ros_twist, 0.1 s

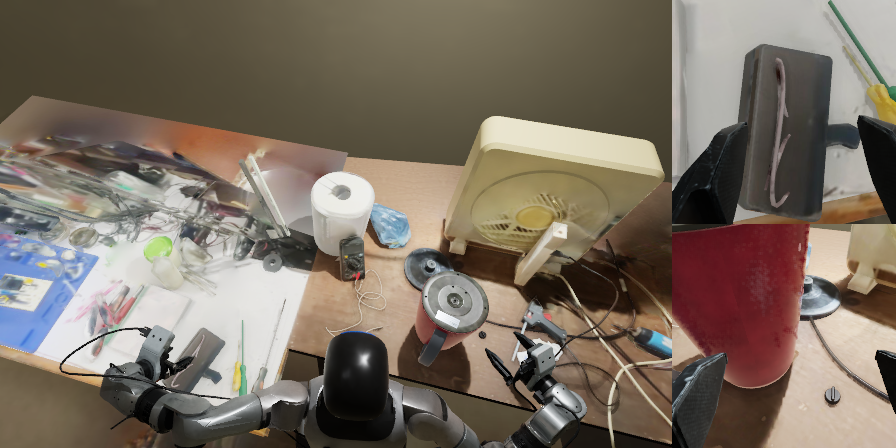R 159 -346 149, 82 50 -27, 50 -86 -6, 82. L 98 422 114, 56 -28 -78, -35 -93 8, 57. Camera -141 33 1043, 57 3 -82, 6 -100 0

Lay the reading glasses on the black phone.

finished: true
